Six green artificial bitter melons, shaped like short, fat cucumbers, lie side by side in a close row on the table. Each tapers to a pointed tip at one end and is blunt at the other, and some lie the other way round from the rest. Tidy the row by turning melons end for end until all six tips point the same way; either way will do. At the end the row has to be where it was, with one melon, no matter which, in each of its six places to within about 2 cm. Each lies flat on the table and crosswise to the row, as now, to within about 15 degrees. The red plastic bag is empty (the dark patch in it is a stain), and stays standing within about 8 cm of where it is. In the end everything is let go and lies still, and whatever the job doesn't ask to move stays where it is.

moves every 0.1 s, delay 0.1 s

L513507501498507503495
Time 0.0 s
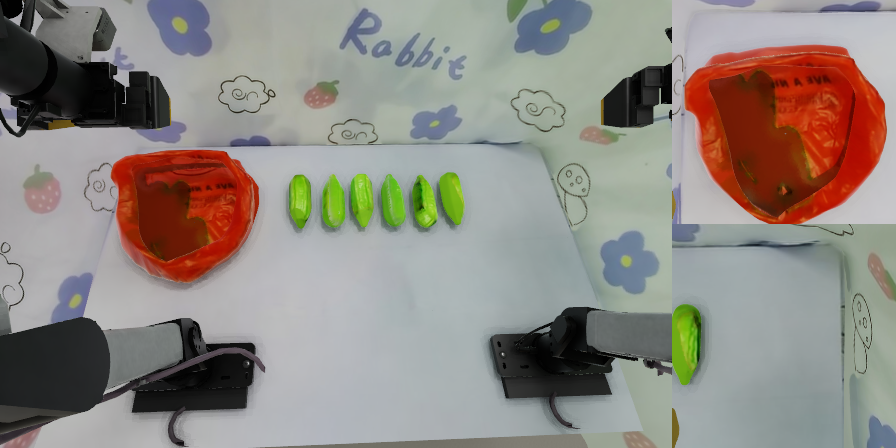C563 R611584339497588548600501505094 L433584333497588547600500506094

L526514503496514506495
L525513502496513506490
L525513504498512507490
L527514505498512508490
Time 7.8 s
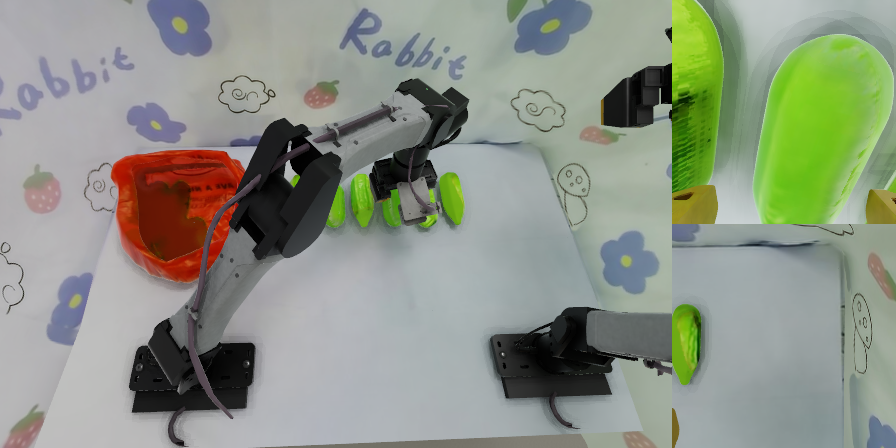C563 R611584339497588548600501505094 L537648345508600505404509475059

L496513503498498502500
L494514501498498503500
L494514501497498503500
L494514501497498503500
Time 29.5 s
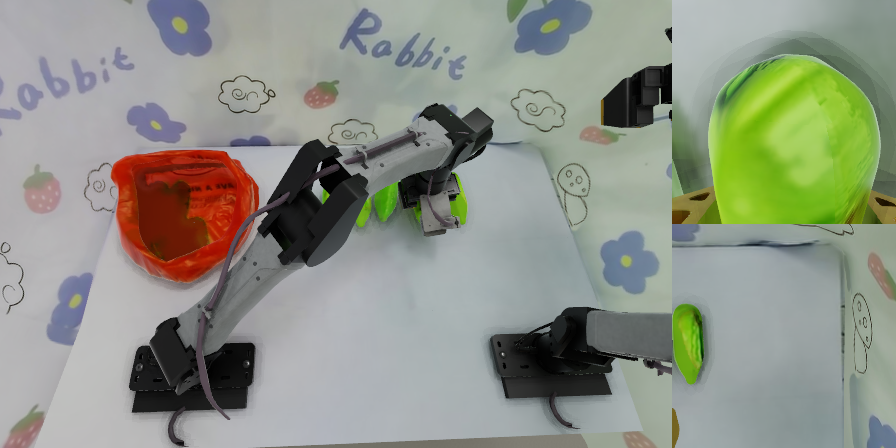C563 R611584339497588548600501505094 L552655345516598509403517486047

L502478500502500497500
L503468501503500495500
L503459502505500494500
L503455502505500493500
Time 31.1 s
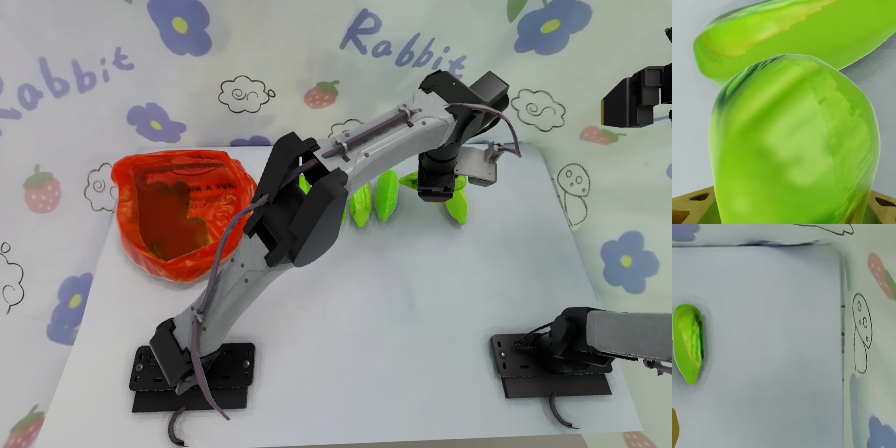C563 R611584339497588548600501505094 L554638347524595519499520402047

L499496505481427484500
L500496505482427484500
L500496504482427484500
L500496504482428484500
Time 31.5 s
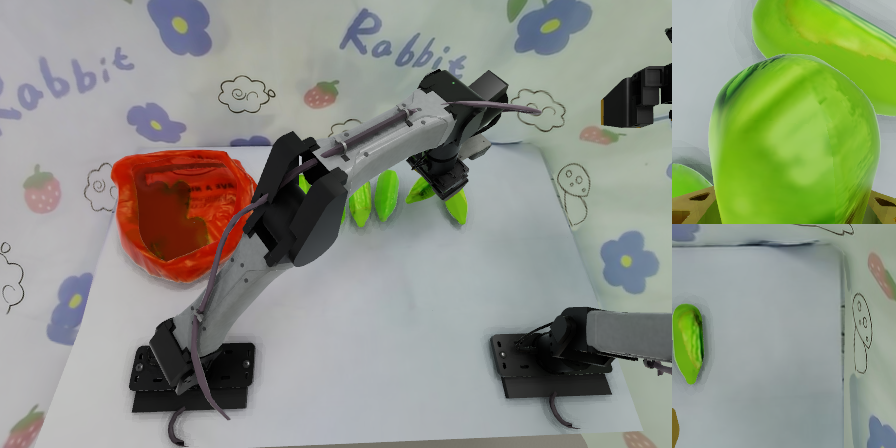C563 R611584339497588548600501505094 L554638347522596520565501424047

L500496504482428484500
L500496504482428484500
L500496504487447488500
L500496504492467493500
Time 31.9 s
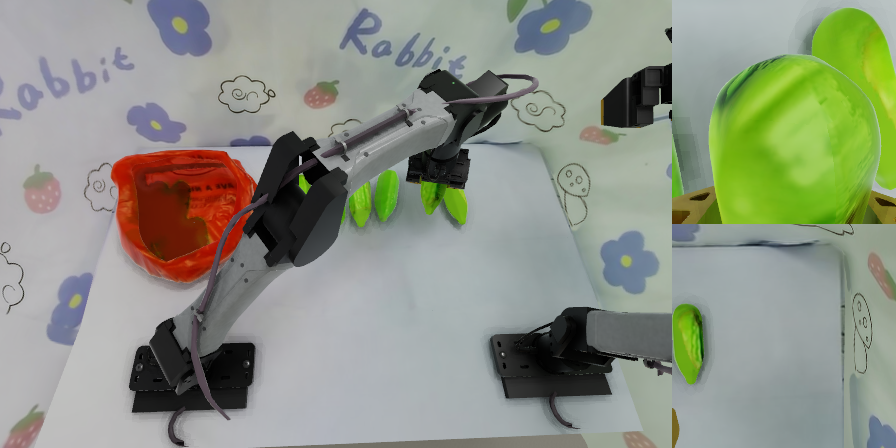C563 R611584339497588548600501505094 L554638346520596519597483482047

L500496504496483496500
L500496504498491497500
L500499504499494498500
L499499504500496499500
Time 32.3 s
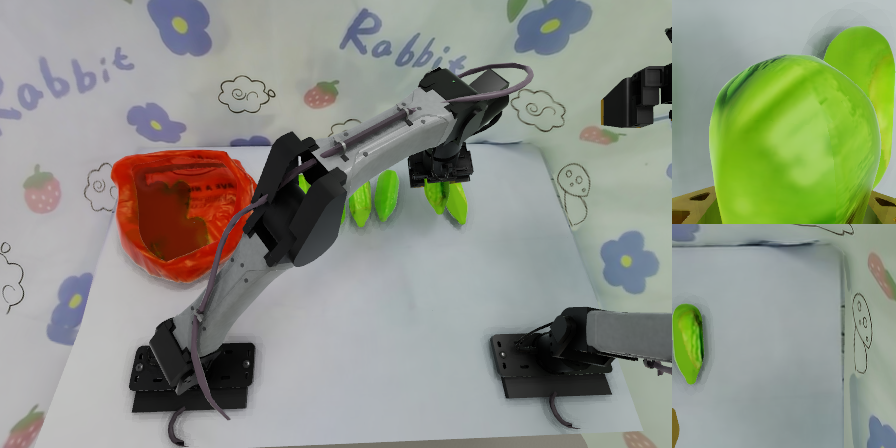C563 R611584339497588548600501505094 L554637346521596518598479502048

L499499504
L500499503
L500499502
hold
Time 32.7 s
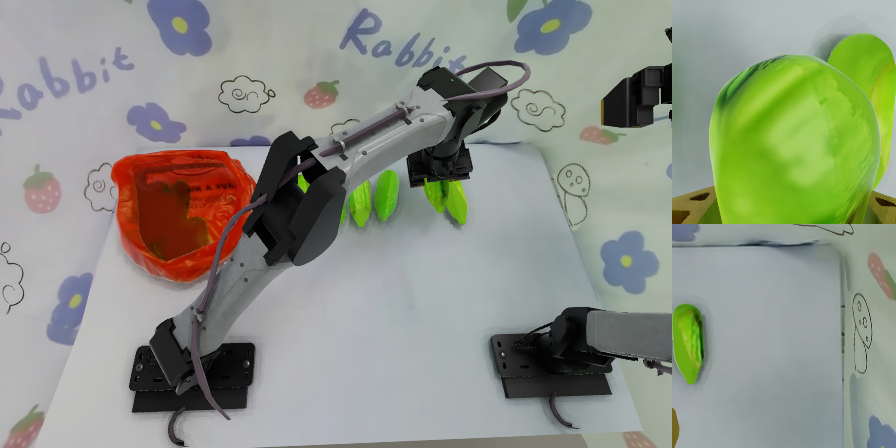C563 R611584339497588548600501505094 L554637347521596518597478506048

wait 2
L501514502499501502500
L502527502498501503500
L502528502498501504500
L499539500496500506500
L498542499495500507500
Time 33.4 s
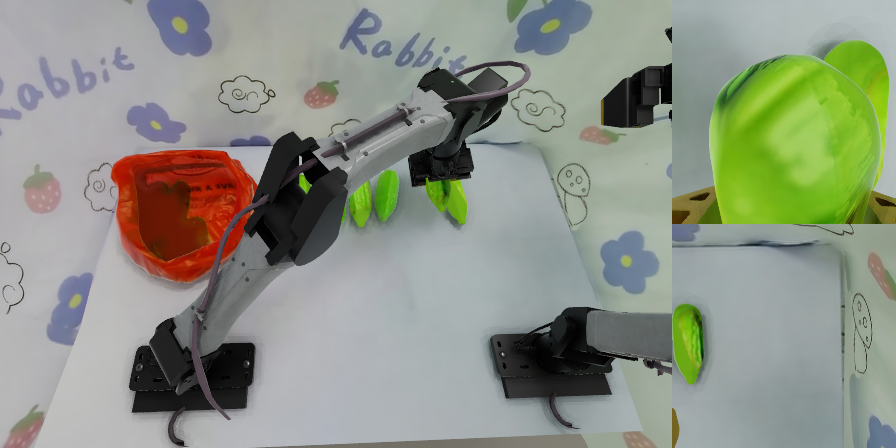C563 R611584339497588548600501505094 L555638348521596519597477505048

L497536499496500506500
L498534499496501505500
L498530499497501505500
L497532498496500505500
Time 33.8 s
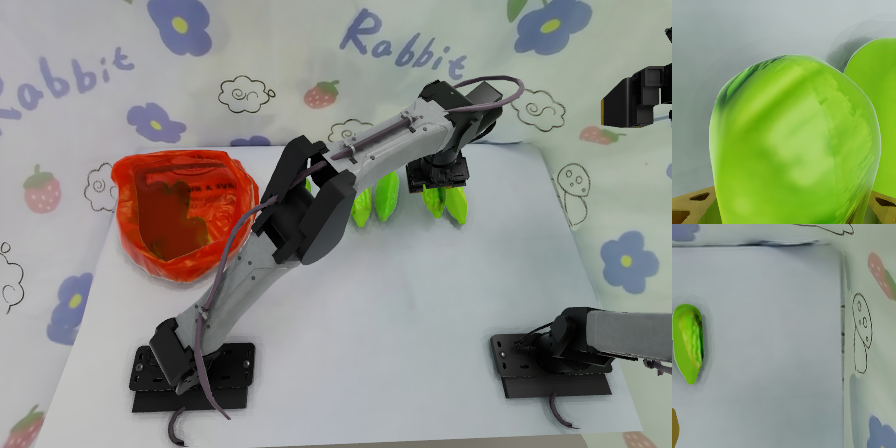C563 R611584339497588548600501505094 L555644348518597517598480506048

L498530498497500505500
L498527499497500504500
L498526499497501504500
L498527499497501504500
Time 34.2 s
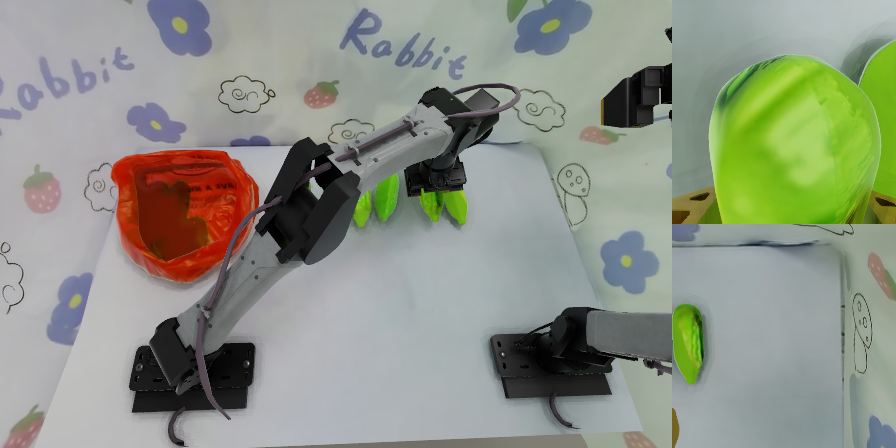C563 R611584339497588548600501505094 L555648348517597515598482506048

L498528499497501504500
L498525499497500504500
L497522498497500504500
L497520498498501504500
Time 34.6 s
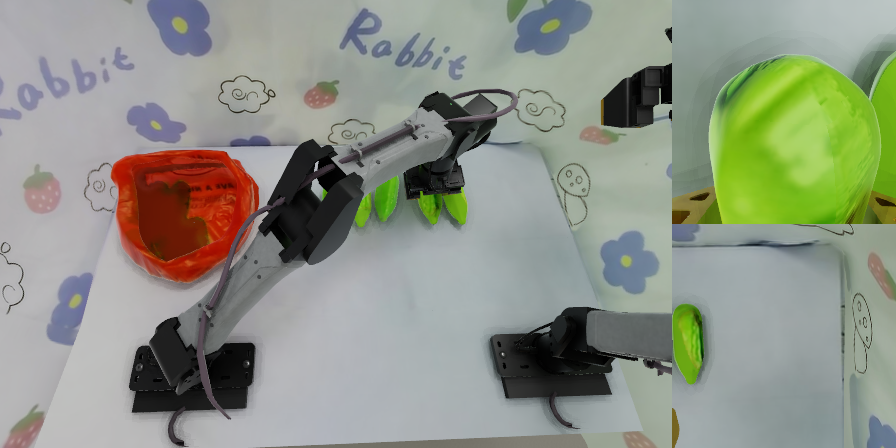C563 R611584339497588548600501505094 L555651348516598514598483506048

L496519497498501504500
L496519497497501504500
L496519497497500504500
L496519497498500504500
L496519497497500504500
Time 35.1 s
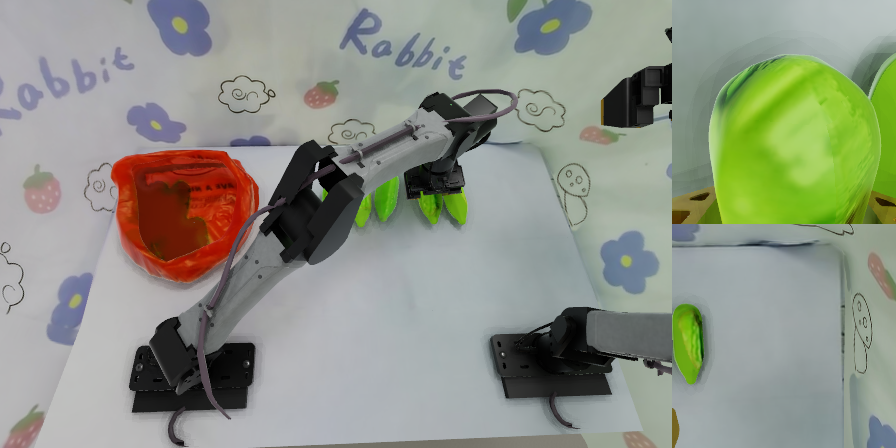C563 R611584339497588548600501505094 L555651348516598514598483506048

L496517497498501503500
L496513497498501503500
L497507498
L497507498
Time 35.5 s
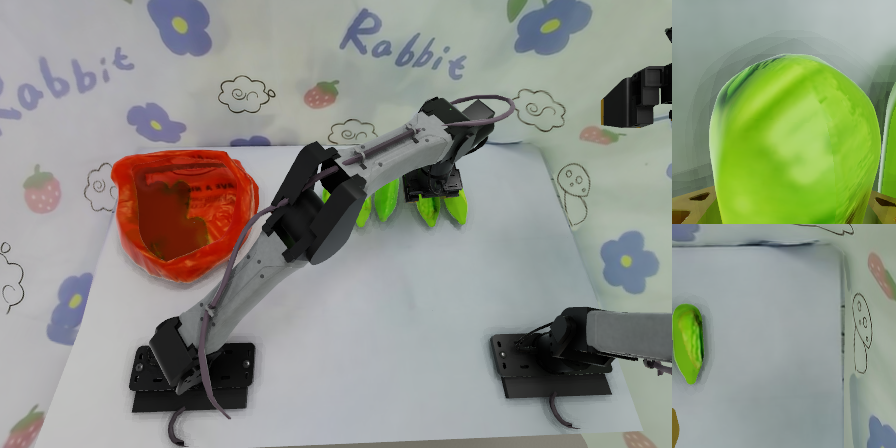C563 R611584339497588548600501505094 L555654348514598513599485506048

L497506498
L497506498
L497506498
L498506498
L498506499
L499505499
L499504499500500500514
L499503499500500500505
L499500499
L503490503
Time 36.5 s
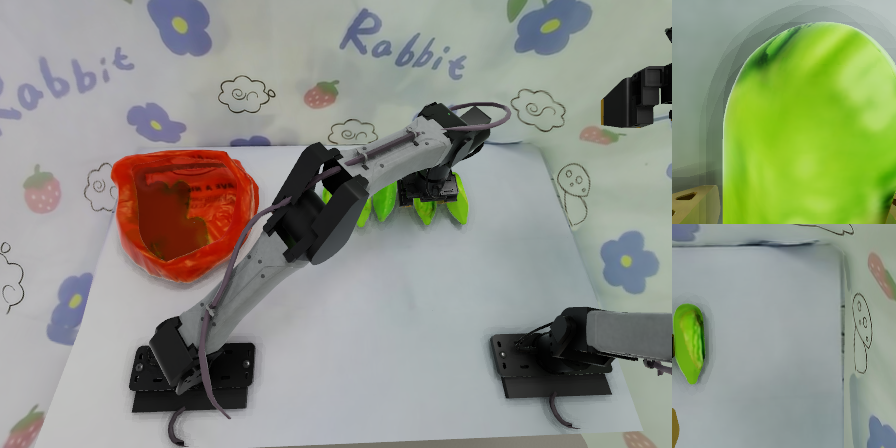C563 R611584339497588548600501505094 L553657347511599511599488506055

L504485503502499497500
L505481503503499496500
L506468504504499494500
L506456504505499492500
L507443505507499490500
L509431506509499488500
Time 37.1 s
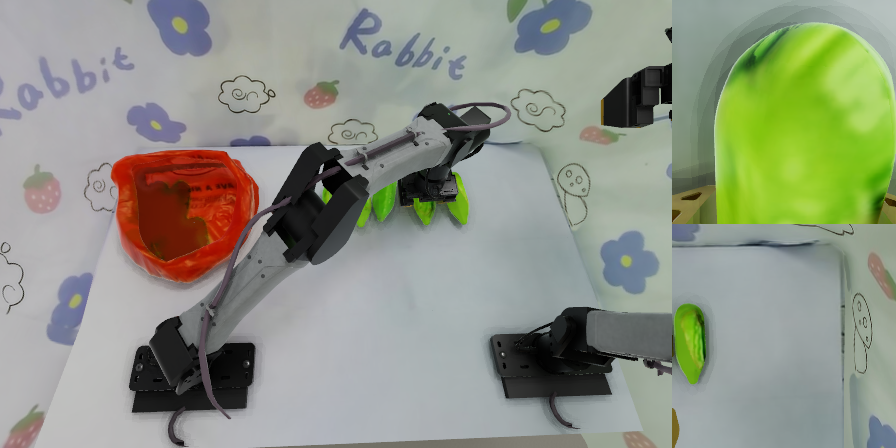C563 R611584339497588548600501505094 L553657347511599511599489506053

L509426507510499487500
L509428507510499487500
L499428503508499489500
L488427500507499491500
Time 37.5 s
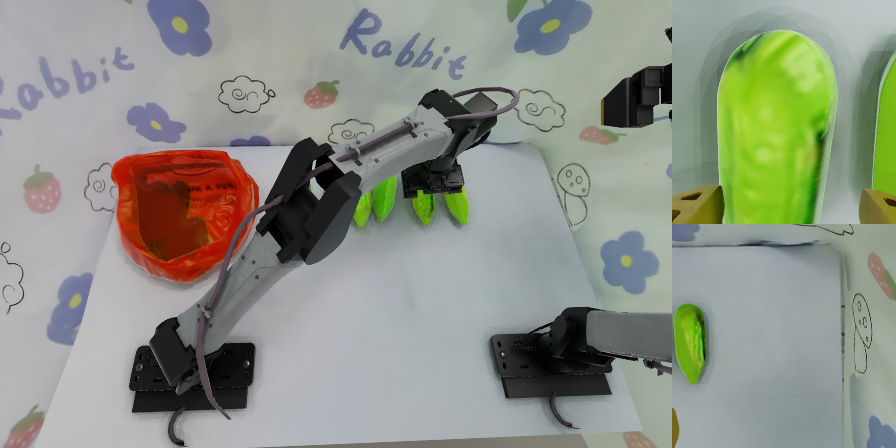C563 R611584339497588548600501505094 L554648347515598515599484505053

L485430499506499492500
L477434499507495492517
L470442498507492492517
L478451499506492493509
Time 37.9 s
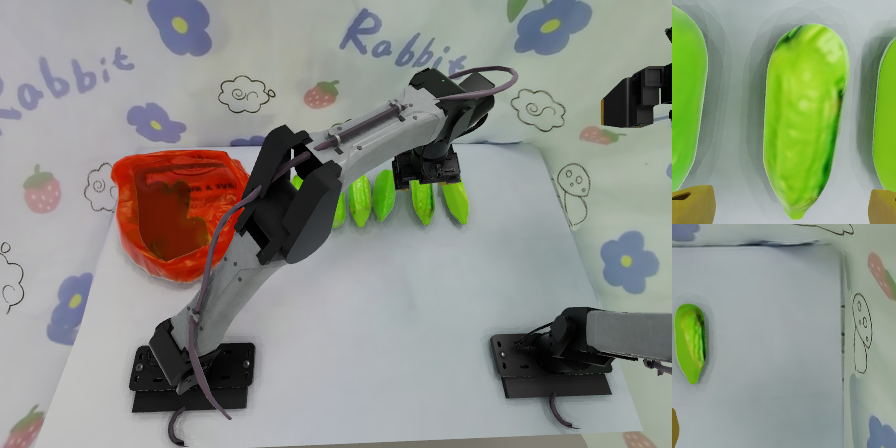C563 R611584339497588548600501505094 L547638346515598515598484507065

R491506502498501501495 L476450501507491492500
R483512504497502502495 L472452500507490493500
R477517505495503502490 L464450498507489493500
R473524506494504502490 L463446500508488492500
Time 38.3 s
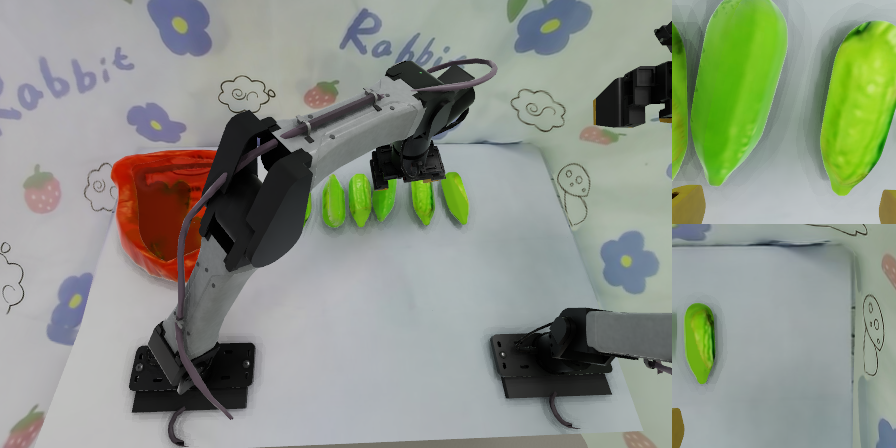C563 R607585340495588547600502506088 L536634344512598516598485513069

R470527507494506502490 L463446500509488492500
R468529508493506502490 L463449499509488492500
R468530507493507502490 L463452498508488492500
R469529508493508501490 L462454498508488493500
